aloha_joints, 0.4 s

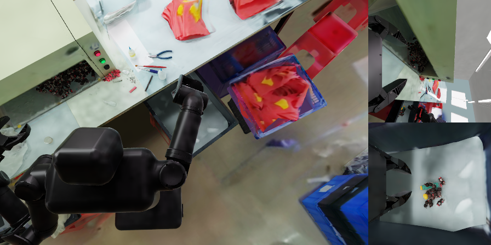R joints 88 -163 -15 -70 55 -17 0, 437 -297 -220, 9 -3 -100, -55 83 -7, 55. L joints 42 12 74 -141 39 37 -61, 261 451 196, 89 -34 -29, -36 -93 -1, 94. Camera 2 -260 1117, 24 -1 -97, -2 -100 0
[0.732, 0.209, 1.297, -2.453, 0.688, 0.648, -1.058, 1.00, 1.536, -2.846, -0.265, -1.222, 0.952, -0.298, -0.007, 0.58]

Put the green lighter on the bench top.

[0.732, 0.209, 1.297, -2.453, 0.688, 0.648, -1.058, 1.00, 1.625, -2.916, -0.185, -1.159, 1.080, -0.243, -0.159, 0.58]
